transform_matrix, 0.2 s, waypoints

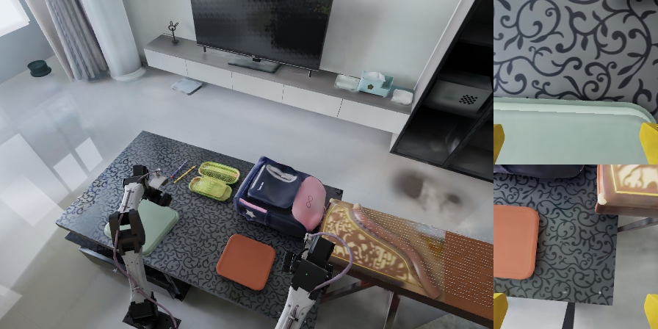R 275 -265 319, 47 3 -88, 3 -100 -2, 94. L 471 457 93, 41 -6 -91, -12 -99 1, 94. Camera -113 -198 1214, 62 22 -75, 33 -94 0
right matrix: 0.882 0.033 0.469 0.275 0.021 -0.999 0.029 -0.265 0.470 -0.016 -0.883 0.319; gripper: 0.094
left matrix: 0.903 -0.123 0.412 0.471 -0.108 -0.992 -0.059 0.457 0.416 0.009 -0.909 0.093; gripper: 0.094

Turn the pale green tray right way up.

left matrix: 0.888 -0.157 0.432 0.487 -0.137 -0.988 -0.077 0.473 0.439 0.009 -0.899 0.083
